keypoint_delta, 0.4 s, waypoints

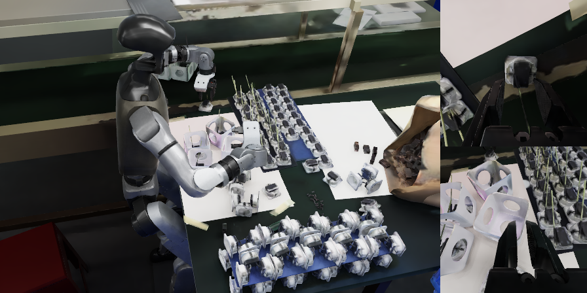R 85 834 886, -10 55 83, 99 4 9, 11. L -51 892 1216, 0 99 -17, -97 4 22, 36. Camera 933, 0 69 73, 100 -1 0

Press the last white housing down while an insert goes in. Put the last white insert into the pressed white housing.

R516516484467483498456481508 L501510500489498498498501497
